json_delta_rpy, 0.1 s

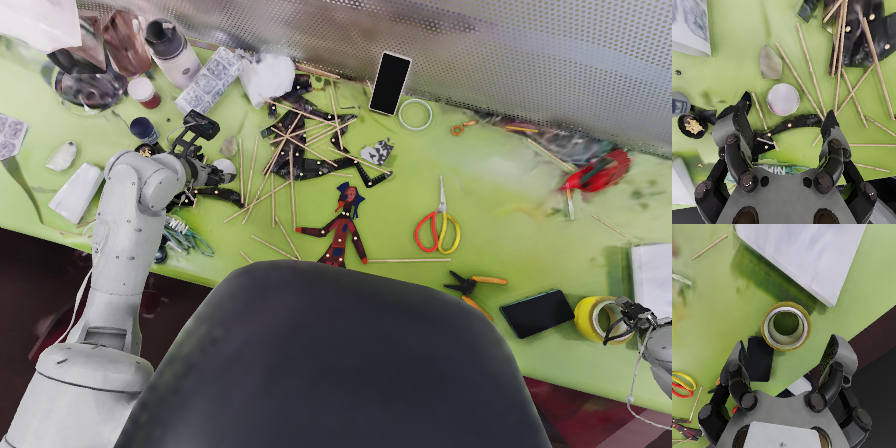R 288 -597 132, 30 -30 -91, -71 -71 0, 105. L 405 359 80, 45 -12 -88, -25 -97 0, 91. Camera 178 8 960, 18 5 -98, 25 -97 0

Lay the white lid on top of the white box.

{"right": {"grip": 0.88}, "left": {"position": {"x": 1.5, "y": -0.2, "z": -1.7}, "rotation": {"roll": -0.1, "pitch": 0.0, "yaw": 0.1}}}
